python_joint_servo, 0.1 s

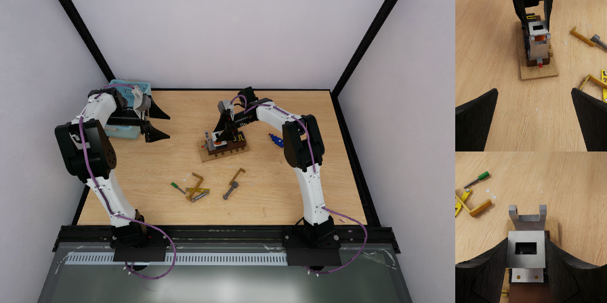R joints 25 136 106 -37 -74 -60, 387 41 111, -29 92 -25, 96 28 -7, 42. L joints 12 116 94 -85 76 106, 374 226 193, 13 -96 -24, -99 -14 2, 89. Camera -119 -3 849, 50 0 -86, 0 -100 0
right.servo_j([0.433, 2.369, 1.848, -0.637, -1.287, -1.056])
right.gripper.move(0.042)
left.servo_j([0.207, 2.029, 1.634, -1.486, 1.318, 1.857])
left.gripper.move(0.089)

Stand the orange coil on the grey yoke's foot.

right.servo_j([0.434, 2.360, 1.828, -0.604, -1.282, -1.042])
right.gripper.move(0.028)
